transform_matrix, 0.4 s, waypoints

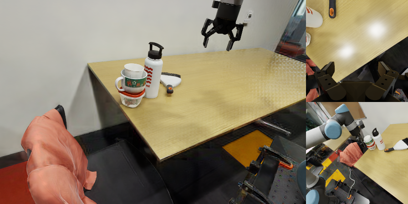R 524 -223 340, 0 0 -100, -80 -59 0, 85. Camera 254 526 530, 49 -68 -54, -75 -64 13
matrix: 0.594 -0.804 -0.001 0.524 -0.804 -0.594 0.004 -0.223 -0.003 -0.002 -1.000 0.340; gripper: 0.085

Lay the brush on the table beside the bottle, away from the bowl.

done
